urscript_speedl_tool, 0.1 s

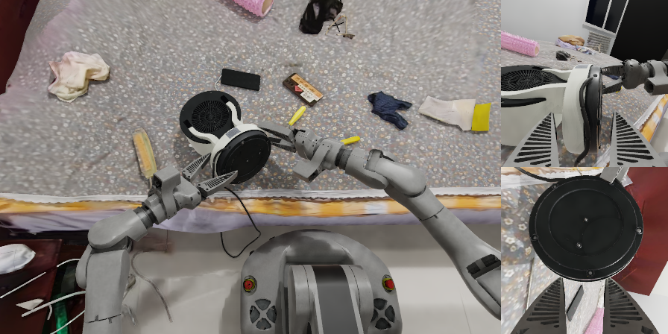R 35 707 377, -79 35 50, -33 -94 12, 73. L -104 695 264, 65 38 66, 76 -23 -61, 99. Camera 822, -2 94 35, 100 2 0

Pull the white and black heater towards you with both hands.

speedl(in_tool([0.003, 0.002, -0.002, 0.00, 0.00, 0.00]), a=5) # right
rq_move(96) # right
speedl(in_tool([0.000, 0.000, 0.000, 0.00, 0.00, 0.00]), a=5) # left
rq_move(43) # left
